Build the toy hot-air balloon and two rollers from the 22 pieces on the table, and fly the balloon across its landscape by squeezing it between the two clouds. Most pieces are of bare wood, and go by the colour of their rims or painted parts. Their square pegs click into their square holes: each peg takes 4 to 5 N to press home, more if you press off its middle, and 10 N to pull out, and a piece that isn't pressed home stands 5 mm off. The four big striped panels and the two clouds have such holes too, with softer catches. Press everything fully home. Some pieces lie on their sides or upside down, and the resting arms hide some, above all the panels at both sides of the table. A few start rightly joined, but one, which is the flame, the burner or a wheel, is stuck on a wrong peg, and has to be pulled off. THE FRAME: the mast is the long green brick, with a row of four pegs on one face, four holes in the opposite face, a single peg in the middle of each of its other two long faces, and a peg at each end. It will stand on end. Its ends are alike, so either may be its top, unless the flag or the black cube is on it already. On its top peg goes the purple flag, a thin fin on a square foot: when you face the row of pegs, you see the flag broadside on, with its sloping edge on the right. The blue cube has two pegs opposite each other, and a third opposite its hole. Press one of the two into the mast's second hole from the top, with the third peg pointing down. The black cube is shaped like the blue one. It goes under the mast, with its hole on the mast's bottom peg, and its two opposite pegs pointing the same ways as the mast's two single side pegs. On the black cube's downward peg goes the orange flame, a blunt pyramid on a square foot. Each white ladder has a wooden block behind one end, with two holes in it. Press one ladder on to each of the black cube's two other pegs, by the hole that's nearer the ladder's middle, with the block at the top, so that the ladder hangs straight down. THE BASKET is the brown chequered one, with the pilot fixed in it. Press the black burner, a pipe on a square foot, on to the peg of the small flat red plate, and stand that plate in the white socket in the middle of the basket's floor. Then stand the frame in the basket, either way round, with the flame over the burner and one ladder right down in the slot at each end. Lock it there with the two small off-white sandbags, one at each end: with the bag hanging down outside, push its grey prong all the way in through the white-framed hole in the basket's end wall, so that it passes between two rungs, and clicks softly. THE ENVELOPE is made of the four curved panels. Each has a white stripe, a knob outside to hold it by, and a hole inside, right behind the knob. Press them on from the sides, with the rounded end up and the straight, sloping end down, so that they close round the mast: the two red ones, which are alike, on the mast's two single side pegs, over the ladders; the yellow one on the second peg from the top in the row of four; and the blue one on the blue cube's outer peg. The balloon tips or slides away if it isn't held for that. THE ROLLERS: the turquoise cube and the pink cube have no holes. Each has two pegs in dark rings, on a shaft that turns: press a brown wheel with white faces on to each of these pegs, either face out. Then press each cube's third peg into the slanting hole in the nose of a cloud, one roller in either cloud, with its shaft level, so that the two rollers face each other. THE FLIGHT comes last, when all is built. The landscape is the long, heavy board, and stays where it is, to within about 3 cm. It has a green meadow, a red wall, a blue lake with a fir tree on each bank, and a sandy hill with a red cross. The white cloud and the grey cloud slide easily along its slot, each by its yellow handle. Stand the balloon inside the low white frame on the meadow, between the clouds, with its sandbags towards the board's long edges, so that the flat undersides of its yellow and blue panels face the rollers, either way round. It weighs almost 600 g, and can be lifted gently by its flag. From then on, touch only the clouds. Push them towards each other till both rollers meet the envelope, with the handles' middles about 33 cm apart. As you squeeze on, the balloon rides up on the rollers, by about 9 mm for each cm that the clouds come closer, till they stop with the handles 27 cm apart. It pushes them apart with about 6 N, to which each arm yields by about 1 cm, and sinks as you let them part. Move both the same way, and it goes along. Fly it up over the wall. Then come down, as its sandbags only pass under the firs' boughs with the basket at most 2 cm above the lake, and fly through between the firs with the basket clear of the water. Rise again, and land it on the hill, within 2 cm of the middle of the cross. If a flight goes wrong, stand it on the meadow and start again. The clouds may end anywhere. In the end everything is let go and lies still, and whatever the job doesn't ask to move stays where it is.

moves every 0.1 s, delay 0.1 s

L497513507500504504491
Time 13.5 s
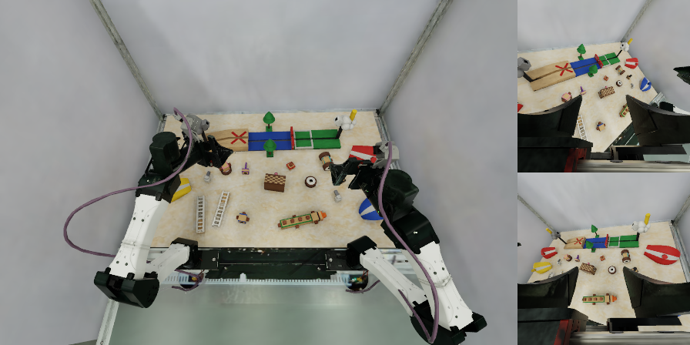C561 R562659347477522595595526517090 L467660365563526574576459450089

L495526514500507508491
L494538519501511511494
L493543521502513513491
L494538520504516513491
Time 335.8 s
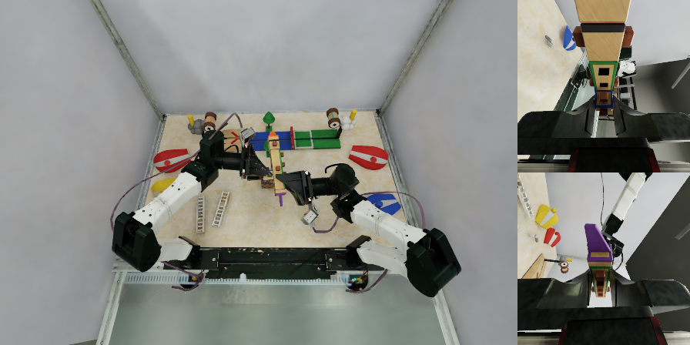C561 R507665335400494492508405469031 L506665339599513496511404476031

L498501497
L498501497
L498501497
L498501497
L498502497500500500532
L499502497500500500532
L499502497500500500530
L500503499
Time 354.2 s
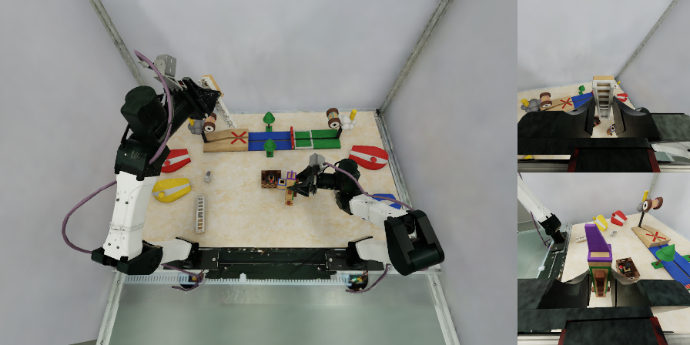C561 R521697350402507518518513597031 L470606373551495586576457452031

R500497510489502504490 L498442472518504491490
R500496509489502504490 L497443469518504491490
R500499511487502504490 L498439464519505490490
R501501512485503504490 L497434458521506489490
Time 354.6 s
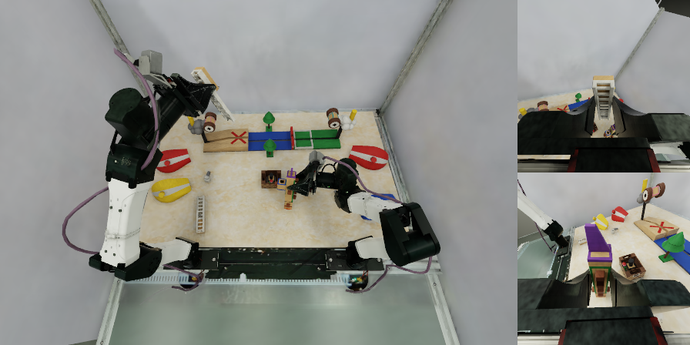C561 R521700352402507519520526594031 L469597368552485584573457447031

R501502513485503505490 L497433454521507489490
R501500512486503505490 L496437454520507489490
R500497511490503504490 L497448463517505491490
R500495509492502504490 L498456468514505492490
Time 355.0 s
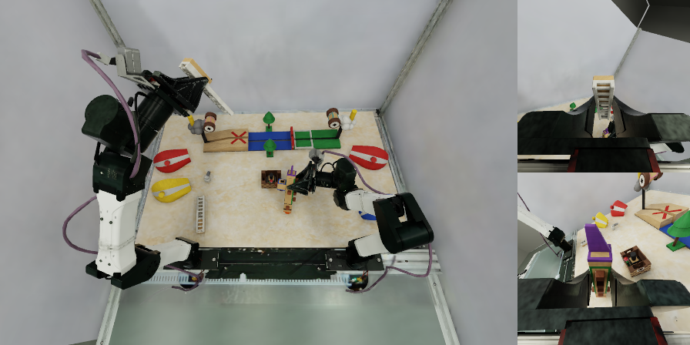C561 R521704354402508520522543588031 L468583358554470579568459438031

R500494509493502503490 L499463472512505493490
R500496510493502503490 L498466475511505493490
R500497510494502503490 L499468476511505494490
R500496510495502503490 L499470476510504494490
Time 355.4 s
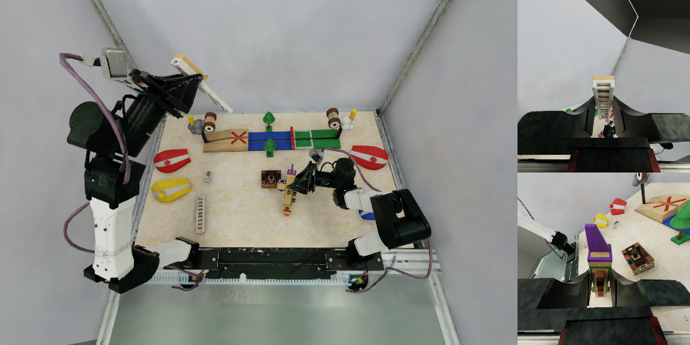C561 R521705355403507521522550584031 L468579354555465576564460435031

R500495509497502502490 L498470476510504494490
R501494509498502502490 L497471477510503494490
R501494509498502502490 L496472480510502494490
R501495509498502502490 L496473480510502495490
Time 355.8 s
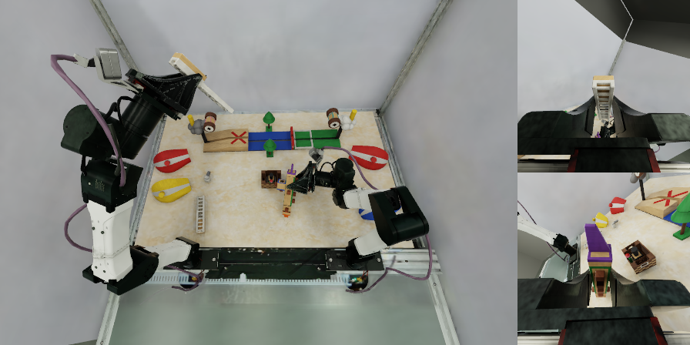C561 R522705355403507522522554581031 L468576351556462573562460432031

R500496509498502502490 L496473480509502495490
R500495508 L496475482509502495490
R500494508 L496477485508502495490
R500494507 L497482489507501496490
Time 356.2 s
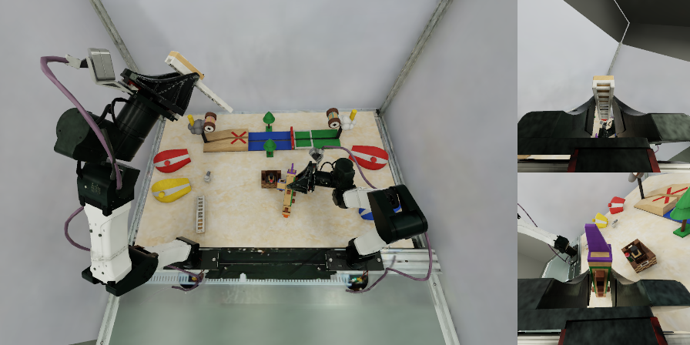C561 R522706355403507522522556580031 L468573348556459572560461430031

R500494507 L497483490506501496490
R500494507 L498484491506501497490
R500494507 L497484491506501497490
R500495507 L498484491506501497490
R500495507 L498484491506501497490
R500494507 L498484490506501496490
R500494507 L497484491506501497490
R500494507 L497484491506501497490
R500494507 L497484491506501497490
R500494507 L498484490506501497490
R500495506 L498484490506501497490
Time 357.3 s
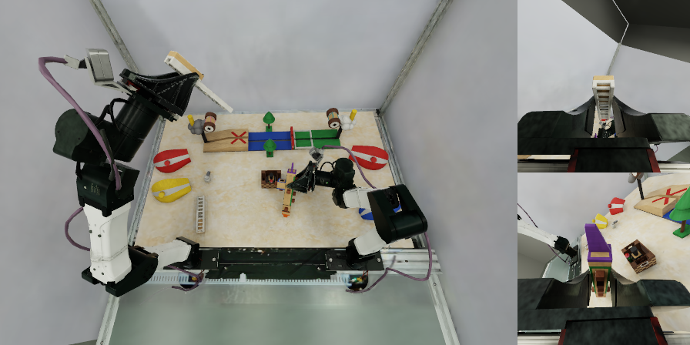C561 R521705356403507523522556580031 L468573348556458571560461430031

R501497504 L498484491506501497490
R500499502 L497484491506501497490
L497484491506501497490
L497484491506501497490
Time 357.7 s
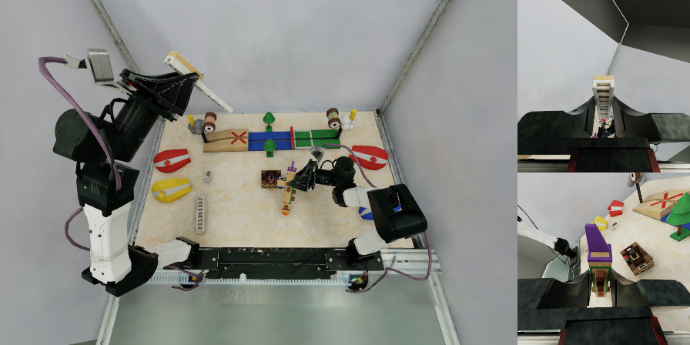C561 R522705357403506523523556580031 L468573348556458571560461430031

L498484490506501497490
R500503502495501501490 L499474478508505494490
R501507505489502502490 L499465466509508491490
R501510506485502503490 L499458457510510489490
R502513508481503504490 L507464460505514488490
R502513509478504505490 L514475470498517488490
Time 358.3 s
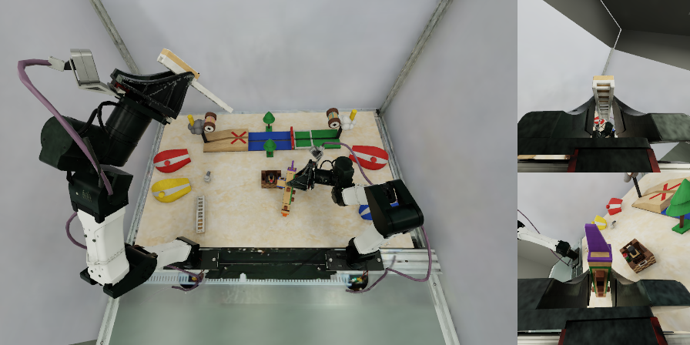C561 R522708359403507524523566572031 L468564337559450563550462422031

R501512509477505506490 L523495492490515492490
R501511509477505506490 L529511512483512496490
R501507506483504505490 L528518523483508499490
R501505506484504505490 L529525528483505502490
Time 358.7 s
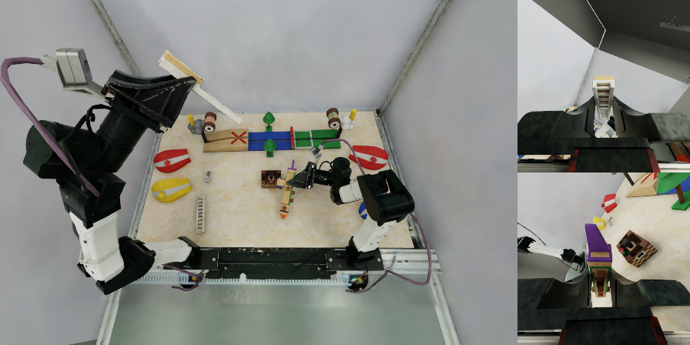C561 R522714362404509527522581554031 L476564334567453558536452420031

R501505506485504505490 L526526525484504503490
R501507507484504505490 L526526521485504503490
R501509507483504505490 L524526517486503503490
R501508507483504506490 L525527517487503504490
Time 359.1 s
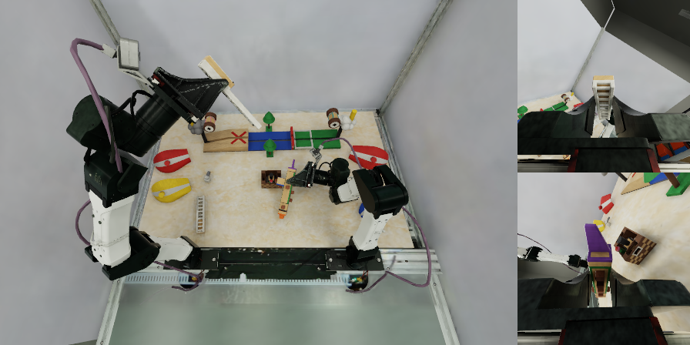C561 R523717363405509530521590539031 L485575342572469562536441428031

R501507507483504506490 L526530519486502505490
R499496503487503505490 L527534521486501506490
R497486499491502503490 L528536521486501507490
R496476496495501502490 L527536519487501507490
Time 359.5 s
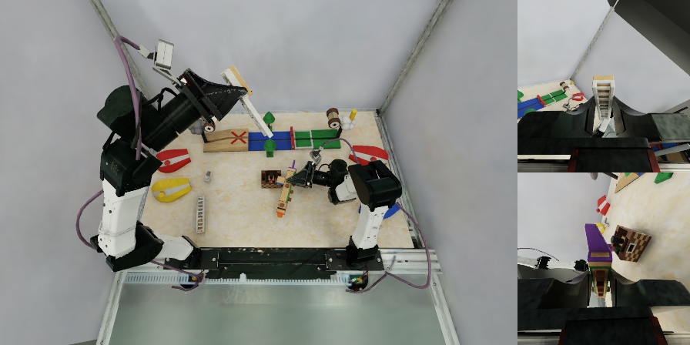C561 R523720365406509532518595525031 L494586347576484563539434436031

R496478495497500502490 L525537517488500507490
R497483495 L525538515488500507490
R497494494 L525539514488500508490
R497499494497499500490 L524539514488500508490
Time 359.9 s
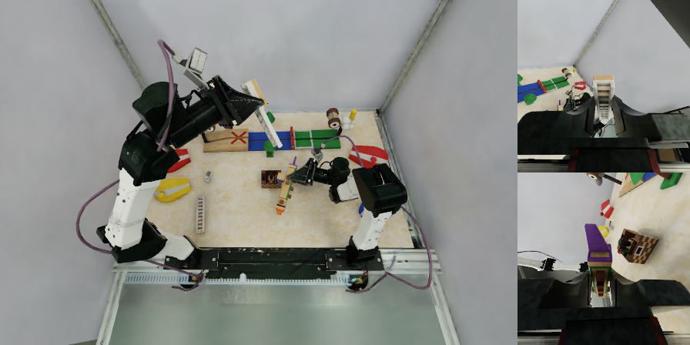C561 R523714366406508534516596524031 L501598351578500563545430444031

R497499494 L524540514489500509490
R497499494 L523542512489500509490
R497499494 L517528509493500506490
R497499494 L516529507493500506490
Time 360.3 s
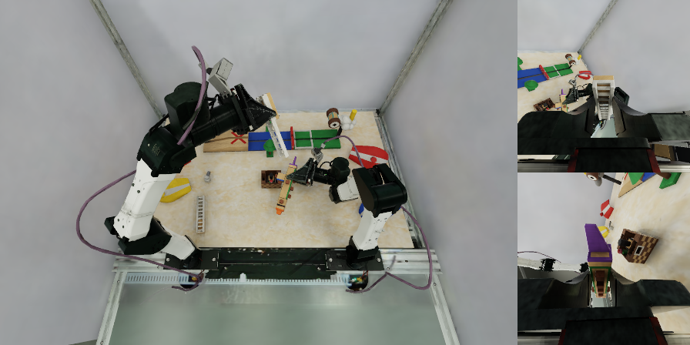C561 R523714366406508534516596523031 L508612353578516561552430452031

R498498494 L516530506493499506490
R499498495 L518536506491500508490
R500498497 L515528506493499506490
R500499497 L515532507493499508490
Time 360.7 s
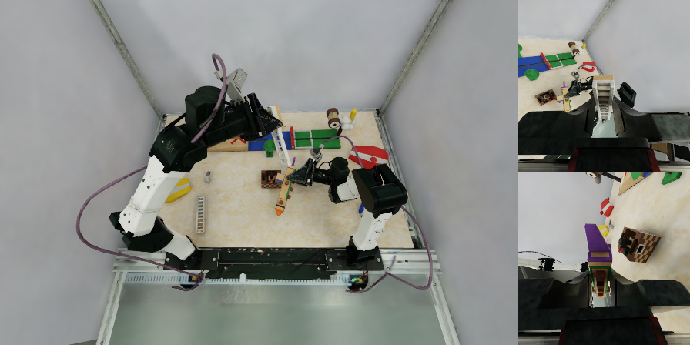C561 R522714365406508533516596523031 L512622354576528558558431457031

R500499497 L515534505493499508490
R500499497 L516539502492500510490
R500499497 L513530503494500507490
R500499497 L513534503494500508490
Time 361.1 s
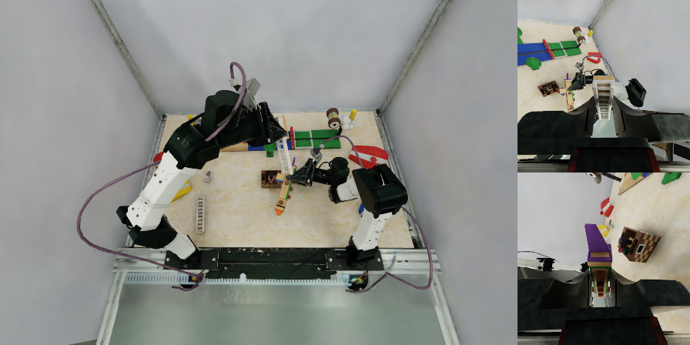C561 R522714365406508533516596522031 L515632353573541555565434462031

R500499497 L512536502494500509490
R500499497 L513541500493500511490
R500499497 L514546498492500513490
R500499497 L512550498491500514490
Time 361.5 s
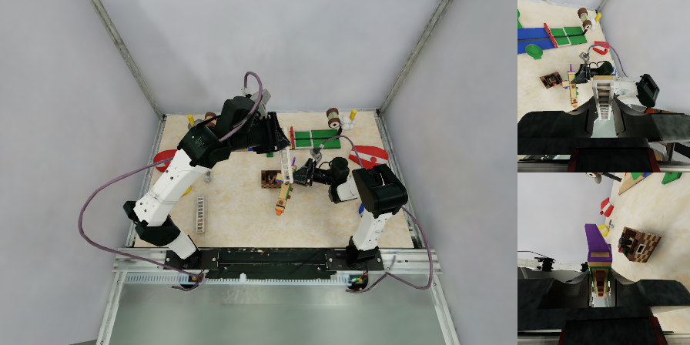C561 R522714365406508533516596522031 L518644352569552550571439466031

R500499497 L510550496491500514490
R501501497 L507548495492500515490
R501501497 L506547493493500515490
R501501498 L505545493493500514490
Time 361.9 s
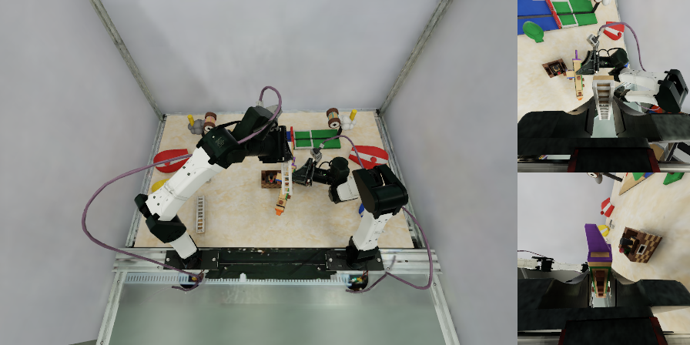C561 R522714365406508533516596523031 L520658349560567543580448469031

R501501497 L503548491493501515490
R501501497 L501548491493501516490
R501501497 L501545491494501515490
R501501497 L499545489494501516490
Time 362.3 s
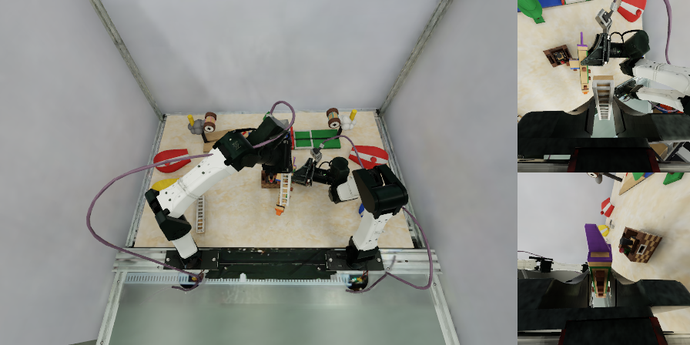C561 R522714365406508533516596523031 L520672345549579536587459471031

R501501498 L496546488494501517490
R501501497 L495543489494501516490
R501502498 L493545488494501517490
R501502498 L491546487495502518490
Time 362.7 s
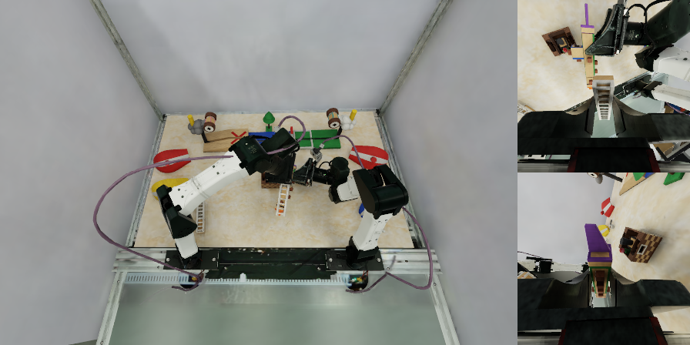C561 R522713365406508533516596523031 L519684341537588529591471471031

R500502498 L491543487495502517490
R500502498 L491540488496502516490
R500502498 L491536492497501514490
R501502498 L491532494498501512490
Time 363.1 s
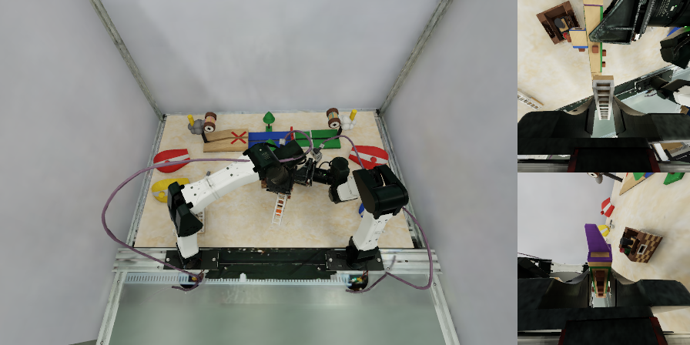C561 R522713365406508533516596523031 L516696336524594523594483470031

R501502498 L493526496499501510490
R501502498 L495523499500501507490
R500502498 L498520501500500505490
R500502498 L498519502501500504490
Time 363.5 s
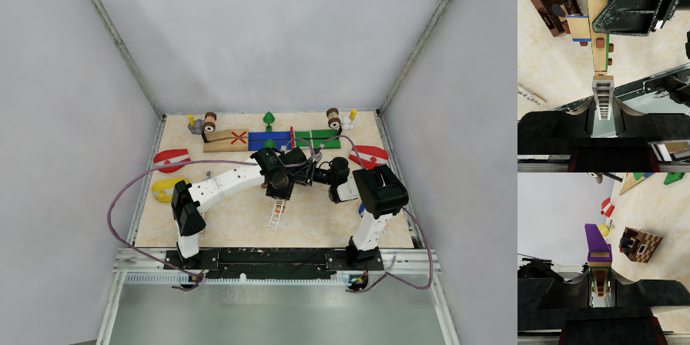C561 R522714365406508533516596523031 L514702334517596520595490469031

R500502498 L502516505
R500501499 L503516505
L504515506
L503515506
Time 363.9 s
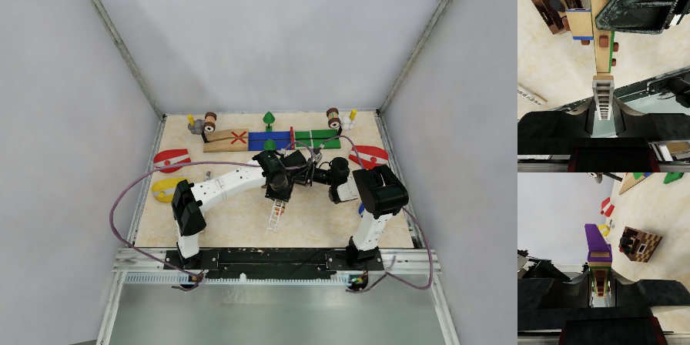C561 R522714365406508533516596523031 L514705334515597520595491469031

L503513506
L503510505
L503507505
L502506505
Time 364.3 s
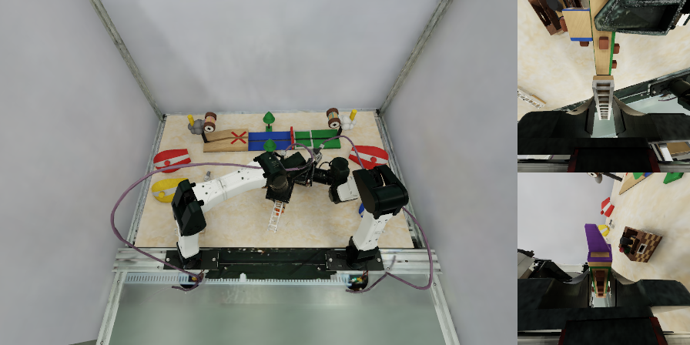C561 R522714365406508533516596523031 L514707335516597520595491469031

L501506505
L501506505
L501506504
L501506504
L501506504
L501506504
L501506504
L501506504
L501506504
L500505503
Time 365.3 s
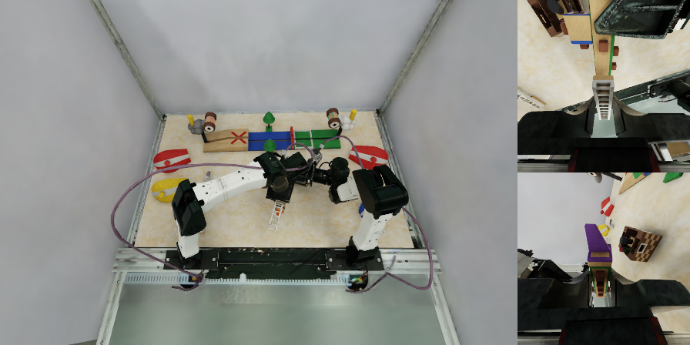C561 R522714364406508533516596522031 L514708335515596521595492469031

L500503501
hold
hold
hold
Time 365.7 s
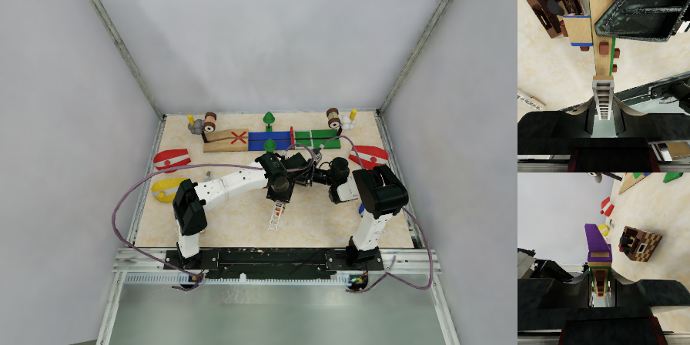C561 R522714364406508533516596522031 L514709336515596522595492469031

L500502500499502501490
L500503501
L500504501
L501503501
L501502501
L501503501
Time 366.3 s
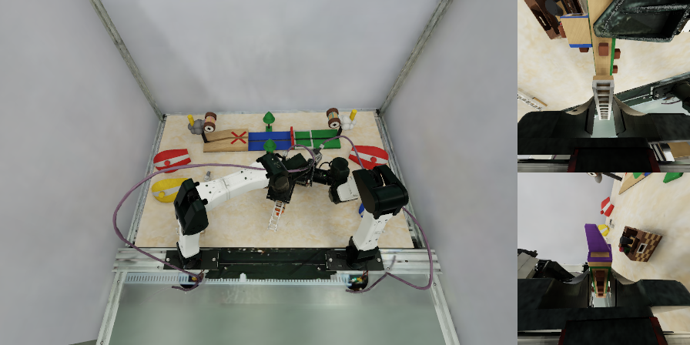C561 R522714364406508533516596522031 L514710336514597521594493468031

L501503501
L501504500
L501503500
L501502499
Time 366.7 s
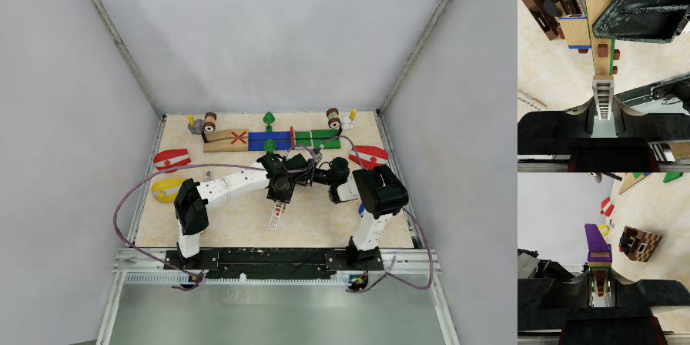C561 R522714364406508533516596522031 L515711336514597521594493468031

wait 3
L500501500
R500500499 L500501501
L501501500
L501502500
hold
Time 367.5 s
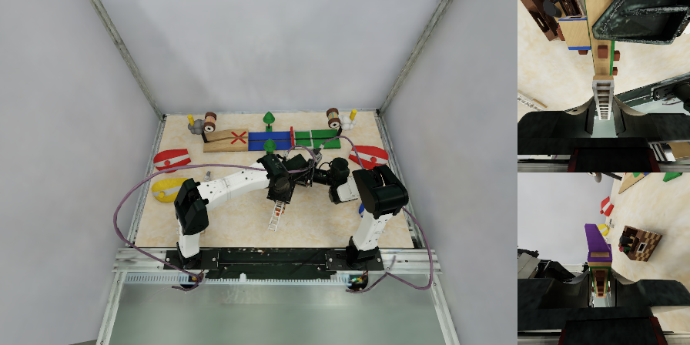C561 R522714364406509532516596522031 L515711336514597521594493467031

hold
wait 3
R500500500 L500502499
L500502499
L500502500
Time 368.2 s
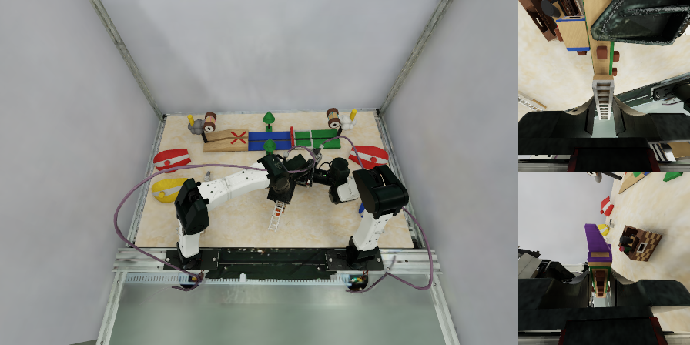C561 R522714364406508532516596522031 L515712336515597521594493467031

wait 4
L500501500
R499500499
L500502501
hold
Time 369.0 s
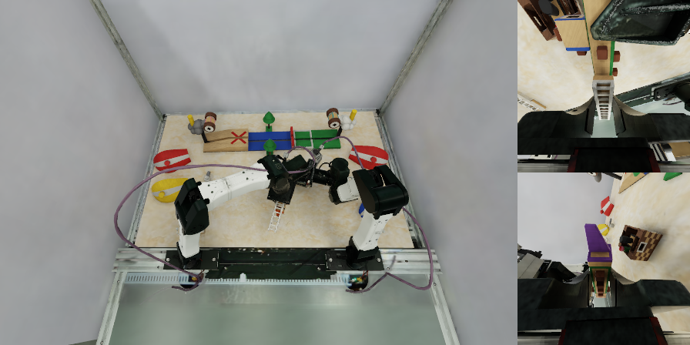C561 R522714364406509532516596522031 L515712336514597520594493467031

L501501501
L501501502
L501501502
L501501502
L501500502
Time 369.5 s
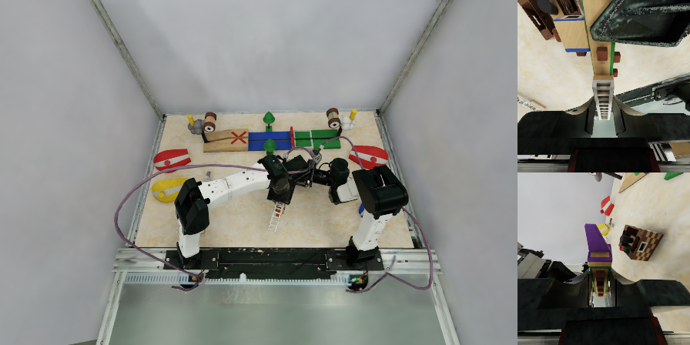C561 R522714364406508532516596522031 L515713336514597520594493467031

L501500501
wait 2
L501499501
L501499501
L501499501
L501499501
L501499501
L501499501
L501499501
R500499499499499500490 L501503502
R499497498 L500507502500500501490
R498495497498498502490 L499512503
R498493496497497502490 L499516503500500503490
R497491495496497503490 L498521503500500504490
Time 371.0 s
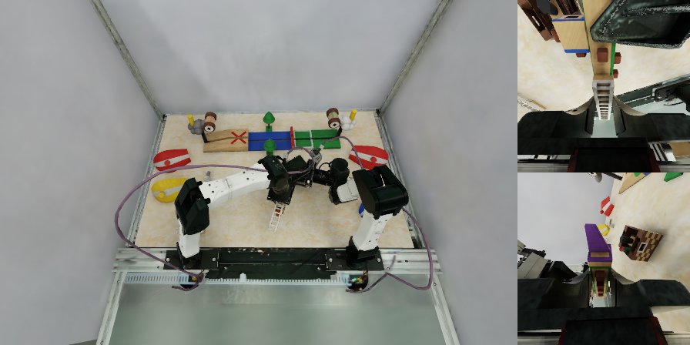C561 R522714364406508533517596523031 L515714336515597520594493467031

R496488493495496504490 L497524503500500505490
R495486492494495505490 L495526503499499506490
R494482491493493506490 L494530504499499507490
R494481491494493506490 L494528503499499507490
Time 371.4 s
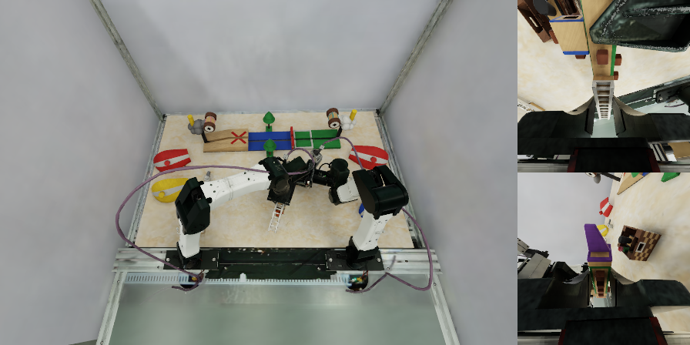C561 R522715364406509534517596522031 L515716336515597520594493467031

R494481491494493506490 L494527503499499507490
R496484492495494506490 L495520502499499506490
R497487494496495505490 L496514501499500504490
R497489495497496504490 L497509500499500503490
R498490496497497503490 L498506500
R498491496497497503490 L498506500
R499492497498497503490 L499503499500500502490
R499493498499498502490 L499500499
R500495498 L500497499500500500490
R500496499500498501490 L501494499
R500497499 L501493498
R500497499 L501493498
R500497499 L501493498
R500497499 L501493498
R500497499 L501493498
R500497499 L501493499
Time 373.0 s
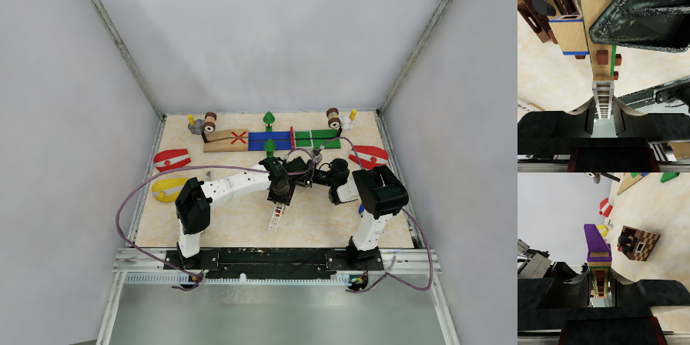C561 R522715364406509534517596522031 L515716336514597520594493467031

R500498499 L500495500
L500496501
L500497501
L501497500
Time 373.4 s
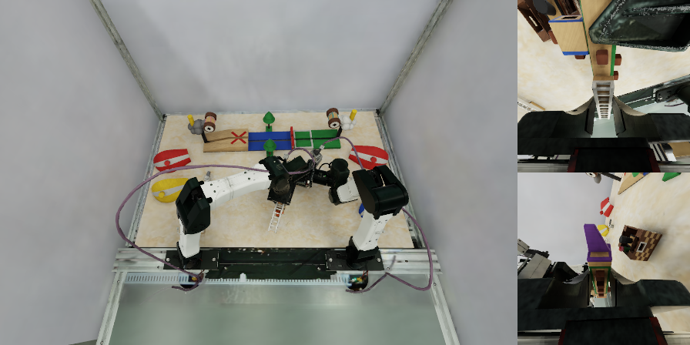C561 R522714364406509533516596522031 L515715336514597519594493467031

L501497500
L500497501
L500497502
L500497502
L500497501
L500498501
L500498501
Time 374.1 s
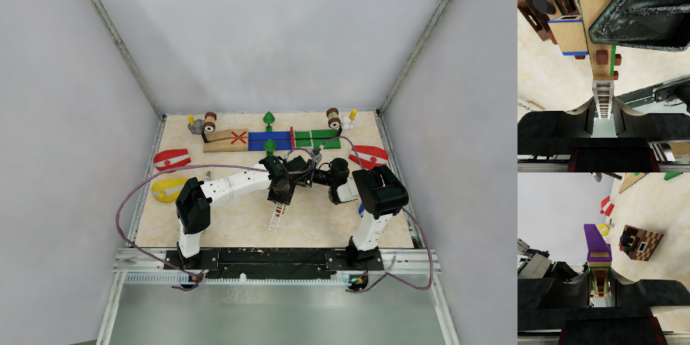C561 R522714364406508532516596522031 L515715336514597519594493467031

L500498501
L500498501
L500498502502500499532
L500498502502500499532
L500498502502500499530
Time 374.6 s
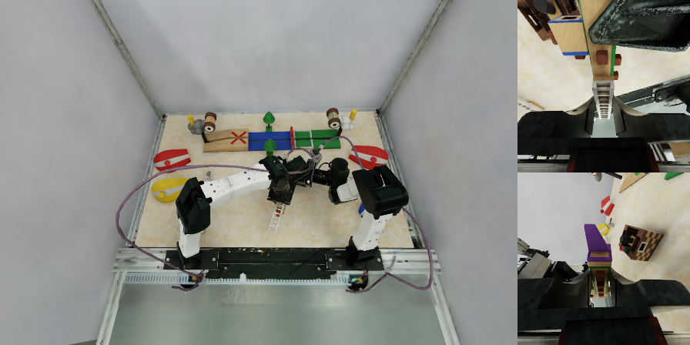C561 R522714363405508530516596523031 L515715336514597519594493467059

R501500503 L500498502
R501500505499504500490 L500498502
R501500505499504500490 L500498502
R501500505499504500490 L499498501
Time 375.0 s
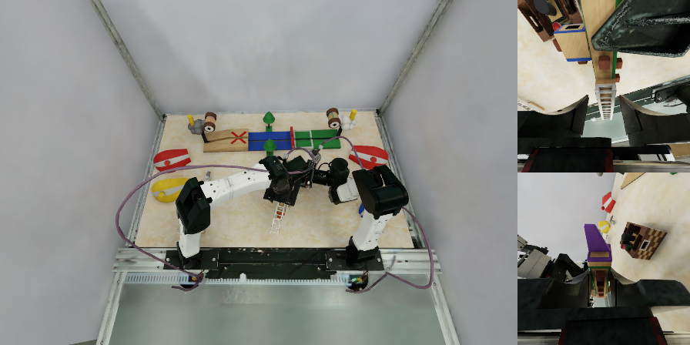C561 R521714362405508529515596523031 L515715336514597520594493468062

R501500505499504500490 L499498500
R501500505499504500490 L498498499
R501500505499504500490 L498498499
R501500504500503500490 L498498499
